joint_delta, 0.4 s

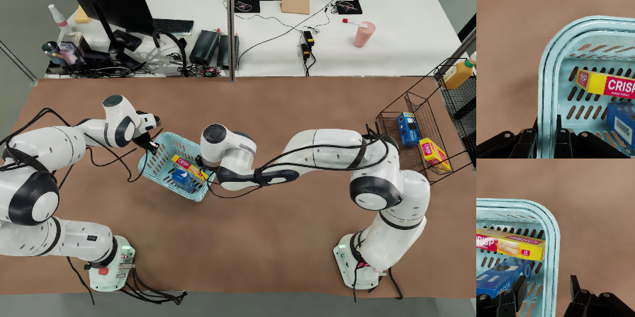R joints 40 22 28 -101 -15 128 97, 285 91 215, 5 12 -99, -39 -91 -13, 56. L joints -6 -7 -12 -146 -13 138 16, 415 370 157, -5 -12 -99, -40 -91 13, 19. Camera -157 -12 1258, 44 -1 -90, -1 -100 0

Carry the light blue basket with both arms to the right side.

R503508498509499498502499 L502496505492494502509481
